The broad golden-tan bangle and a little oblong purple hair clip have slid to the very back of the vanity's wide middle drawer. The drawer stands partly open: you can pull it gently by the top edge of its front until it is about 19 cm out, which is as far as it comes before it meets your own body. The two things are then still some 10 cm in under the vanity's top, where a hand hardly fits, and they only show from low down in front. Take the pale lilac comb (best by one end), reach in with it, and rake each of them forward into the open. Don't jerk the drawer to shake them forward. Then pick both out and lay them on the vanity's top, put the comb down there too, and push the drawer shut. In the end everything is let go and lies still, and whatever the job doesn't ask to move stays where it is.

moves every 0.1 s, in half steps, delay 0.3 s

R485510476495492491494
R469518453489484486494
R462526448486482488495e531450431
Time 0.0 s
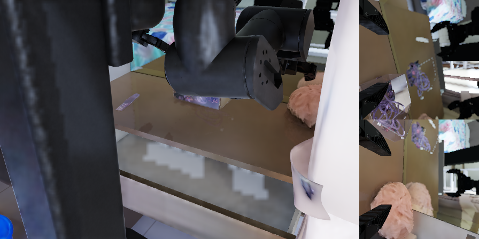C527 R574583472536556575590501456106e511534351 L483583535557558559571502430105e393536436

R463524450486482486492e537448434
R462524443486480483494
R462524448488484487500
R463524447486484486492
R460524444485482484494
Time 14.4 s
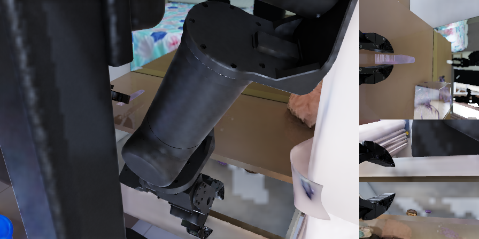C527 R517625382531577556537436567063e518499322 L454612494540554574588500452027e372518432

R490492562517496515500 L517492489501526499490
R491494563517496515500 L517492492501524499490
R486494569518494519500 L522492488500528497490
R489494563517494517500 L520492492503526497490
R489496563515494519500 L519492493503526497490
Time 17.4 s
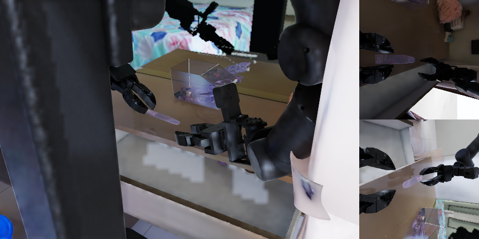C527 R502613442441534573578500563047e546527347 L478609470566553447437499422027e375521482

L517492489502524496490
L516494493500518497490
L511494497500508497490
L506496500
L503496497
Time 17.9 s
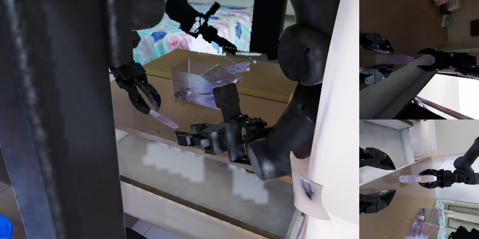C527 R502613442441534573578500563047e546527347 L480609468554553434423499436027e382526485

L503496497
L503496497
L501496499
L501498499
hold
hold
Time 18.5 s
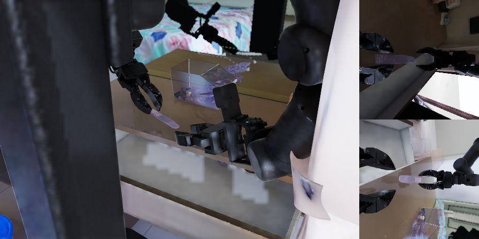C527 R502613442441534573578500563047e545527348 L481609468553552433422499438027e383527485

hold
R493498510
R485498519
R487496515
R488498514501500501493
R488502514500500500493
R488500514500500500495
R494498508
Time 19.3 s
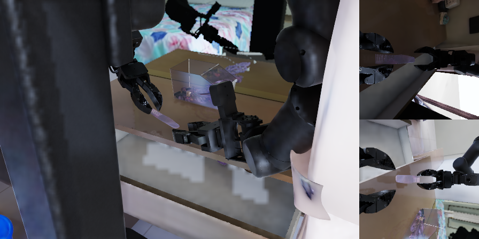C527 R500612445441533573578500563046e545528348 L481609468553552433422500438027e383527485

R494498508
R491500511
R490498512
R490498512
R494500508
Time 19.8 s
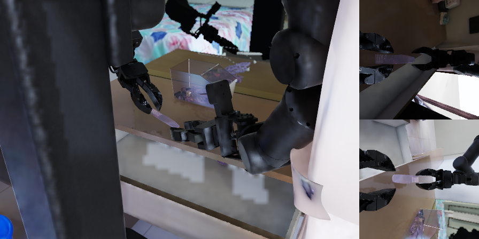C527 R497613447441533573578501563041e544529349 L481609468553552433422500438027e383527485

R496500504501500499460
R500500500501500499460
R500500500500500500471
R500500500500500500474
R500500500500500500474
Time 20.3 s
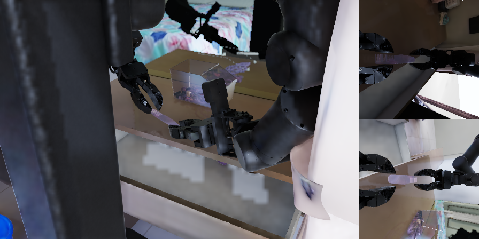C527 R496612449441533573578500563029e543530350 L481609468553552433422500438027e383527485

R500500500500500500474
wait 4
L500500500500500500519
L500500500500500500519
L500500500500500500517
L500500500500500500508
hold
hold
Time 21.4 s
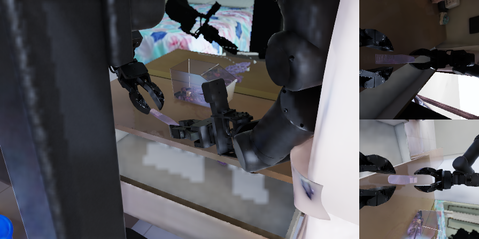C527 R496613449440533573578500563028e543530350 L481609468553552433422500438041e383527485

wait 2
L470474523
L439448547
L422440563
L424438559
L455466534
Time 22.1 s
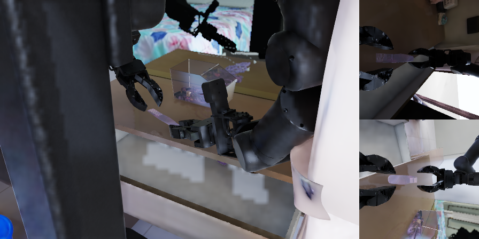C527 R496612449440533573578500563028e543530350 L478605470553552433422500438045e381524487

L486492511
L499500496
hold
hold
R502498470496512498490
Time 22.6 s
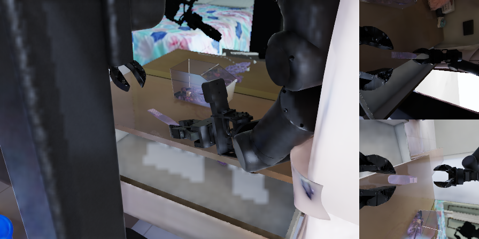C527 R496613449440533573578500563028e542529349 L466596480553553433422500438045e373512492

R503494442490526498490
R494498436489520500490
R493496435489520500490
R502496432489528500490
R494498436489520500490
R494496436489520500490
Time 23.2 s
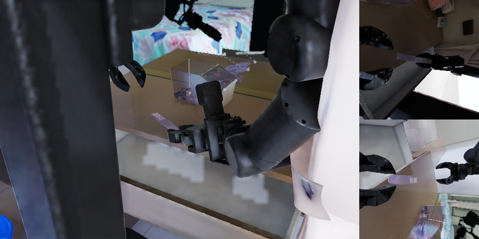C527 R496612441452537580586502550028e540523341 L466596480553552433422500438045e373512492

R503494434490528498490
R493498438490520501490
R494496439490522501490
R504494435490528498490
R493496440490522501490
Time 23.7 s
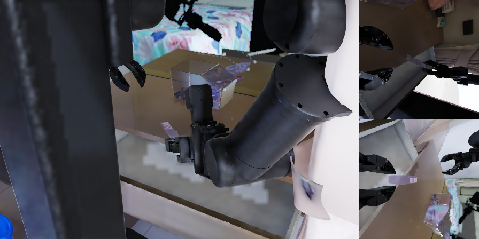C527 R497611426471545584595505530028e536513331 L466596480553552433422500438045e373512492

R494498439489522500490
R502496432487530498490
R494496445490522501490
R497508462490522501490
R509516469487532498490
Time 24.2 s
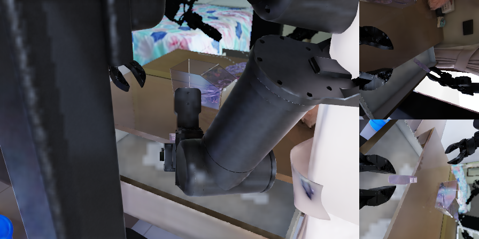C527 R498610411492553585600506506028e529506325 L466596480553552433422500438045e373512492

R505524473484538498490
R503528480486536500490
R507530490486536500490
R509534492484536498490
R517534509487534498490
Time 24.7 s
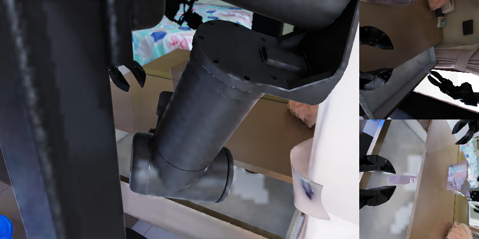C527 R498613403514561578598504479028e517503323 L466596480553552433422500438045e373512492

R525538526492532497490
R536530549500518497490
R535526560504504499490
R532516542
R530514546504500496490
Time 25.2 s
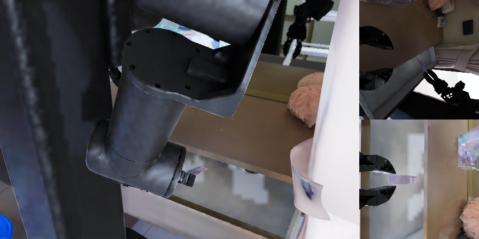C527 R502622405536568564587500451028e504507327 L466596480553552433422500438045e373512492

R530520554504500496490
R527516546
R526514542504502499490e519532517
R526516542504500499490e522534520
R520510536
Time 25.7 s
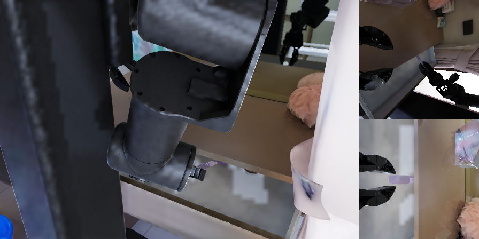C527 R509626417538566566587499451028e503515332 L466596480553552433422500438045e373512492

R516510529503500497490
R514512526
R515508527504500499490
R512508522501500499490e518516510
R510510516e521514508
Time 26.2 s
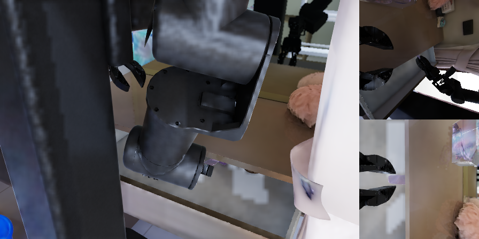C527 R514630425539563567587499450028e506521336 L466596480553552433422500438045e373512492

R507506516499498501490
R507504510
R507504510499500501490
R508508512496500501490
R510508513494500503490
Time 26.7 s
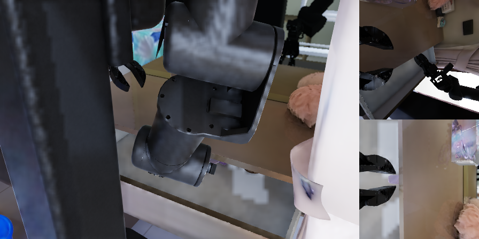C527 R517632430539563567587499450028e508524339 L466596480553552433422500438045e373512492

R508504509
R504502502
Re511502500
Re511502500
hold
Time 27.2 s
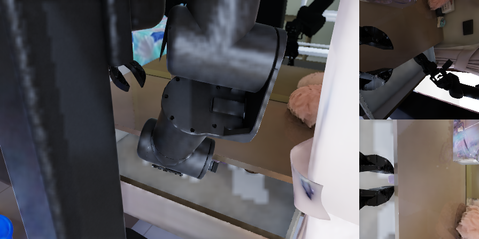C527 R518633433538566565587500450028e509525340 L466596480553552433422500438045e373512492

hold
hold
hold
R496496490494498503490
R492490483487498507490
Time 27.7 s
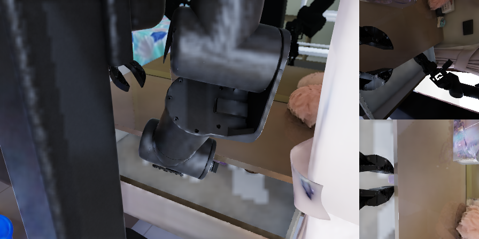C527 R518633433538566565587499450028e511525339 L466596480553552433422500438045e373512492

R488484473484500510490
R485482470484500510490
R482482467486500508490
R481482466486500508490
R478486460487500507490
R477488458491500505490
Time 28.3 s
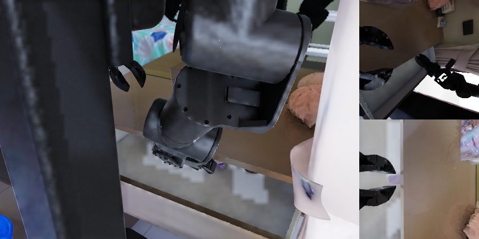C527 R515631427533575557587499451028e513520334 L466596480553552433422500438045e373512492

R474494453491500505490
R473494451491500505490
R473494451491500505490
R471494450491500505490
R470494451490500504490
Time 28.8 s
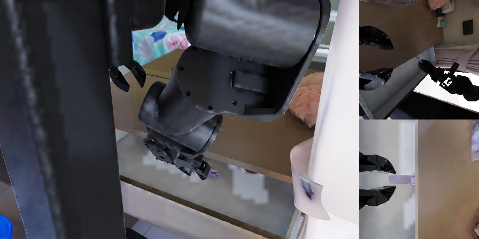C527 R510628417529582550587499451028e515514329 L466596480553552433422500438045e373512492

R470494451490500504490
R470494451491500505490
R471494450490500507490
R485478473494502506490e498470486
R499460496e502470484
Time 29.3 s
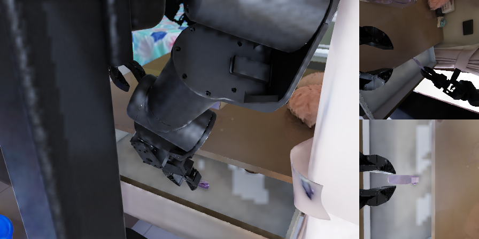C527 R503627405525587543587498451028e515508326 L466596480553552433422500438045e373512492

R524466496
R539480485
R539488483
R529490487
R523494489
